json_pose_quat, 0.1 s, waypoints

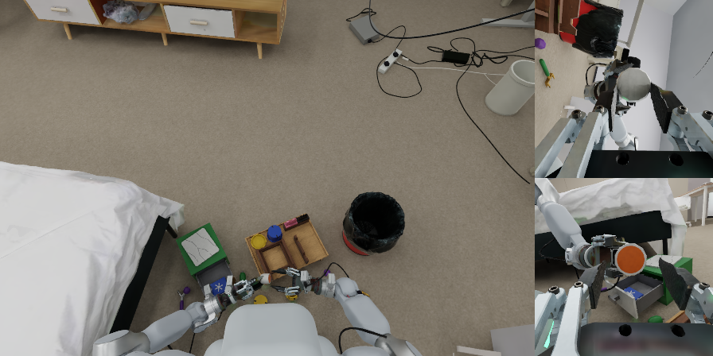R 326 -17 264, 16 98 9, 97 -14 -19, 62. L 324 24 261, 41 -90 12, 22 23 95, 38. Camera 46 -5 1562, 50 0 -87, -3 -100 -1
{"right": {"position": [0.326, -0.017, 0.264], "rotation": [0.529, -0.554, -0.386, -0.514], "gripper": 0.062}, "left": {"position": [0.324, 0.024, 0.261], "rotation": [0.747, 0.620, 0.235, 0.050], "gripper": 0.038}}

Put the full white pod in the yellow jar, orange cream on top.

{"right": {"position": [0.325, -0.011, 0.265], "rotation": [0.534, -0.550, -0.387, -0.513]}, "left": {"position": [0.325, 0.024, 0.261], "rotation": [0.747, 0.620, 0.234, 0.051], "gripper": 0.000}}
